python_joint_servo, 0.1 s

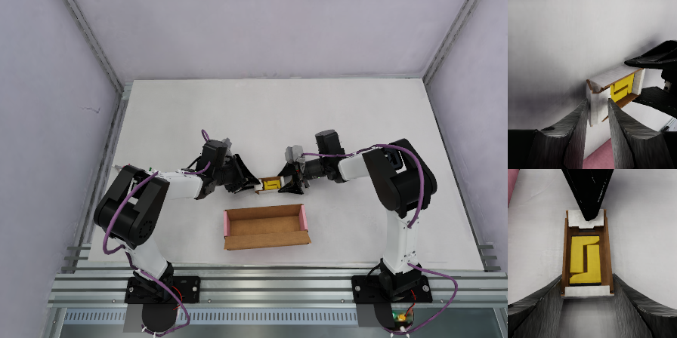R joints 22 116 53 16 -66 -45, 315 -24 18, -8 95 -30, 100 9 0, 45. L joints -26 100 42 13 20 -52, 314 58 27, 45 -61 -66, 11 -69 71, 19. Camera -167 21 946, 50 4 -87, 0 -100 -4
right.servo_j([0.382, 2.032, 0.931, 0.278, -1.154, -0.782])
right.gripper.move(0.045)
left.servo_j([-0.453, 1.740, 0.738, 0.220, 0.350, -0.904])
left.gripper.move(0.019)

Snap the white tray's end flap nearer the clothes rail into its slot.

right.gripper.move(0.038)
left.servo_j([-0.485, 1.725, 0.778, 0.115, 0.294, -0.866])
